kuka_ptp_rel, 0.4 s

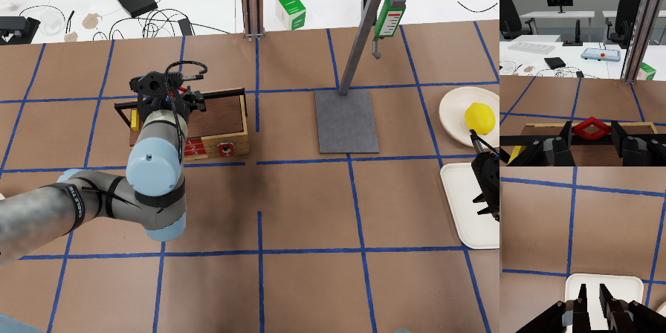R joints 59 -107 129 -114 -90 234, 360 -439 180, 0 0 -100, 100 8 0, 19. L joints -102 -112 -123 23 105 -9, 633 172 215, 85 8 -52, 9 -100 0, 51. Camera 177 -12 798, 42 4 -91, -2 -100 -5

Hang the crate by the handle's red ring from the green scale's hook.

R: GRIP(18.3)
L: PTP_REL {A1 -1.21, A2 1.66, A3 1.22, A4 -3.04, A5 0.99, A6 -0.54}
L: GRIP(11.6)
